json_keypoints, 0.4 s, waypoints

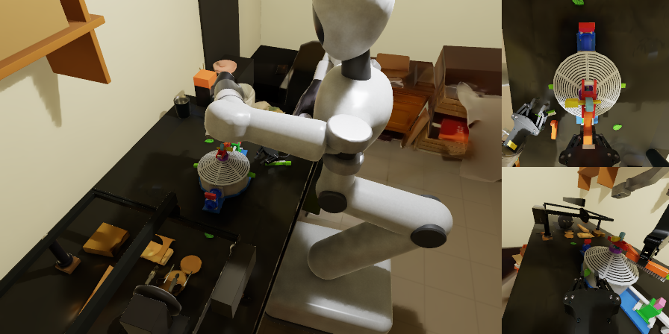R 286 -37 102, 51 84 -17, 86 -49 17, 25. L 424 -74 151, 0 -10 -99, 100 3 -1, 19. Camera 44 879 976, 21 -69 -69, -96 -29 0
{"right": {"points": [224.3, -137.9, 122.4, 266.7, -26.1, 98.0, 305.4, -48.1, 105.8]}, "left": {"points": [423.8, -61.6, 270.5, 443.0, -73.3, 151.0, 404.2, -74.6, 151.2]}}

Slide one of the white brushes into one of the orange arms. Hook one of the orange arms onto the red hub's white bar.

{"right": {"points": [224.2, -137.8, 122.5, 266.7, -26.0, 98.1, 305.2, -48.0, 105.9]}, "left": {"points": [423.6, -63.2, 256.6, 433.0, -70.2, 136.7, 413.0, -70.8, 136.9]}}
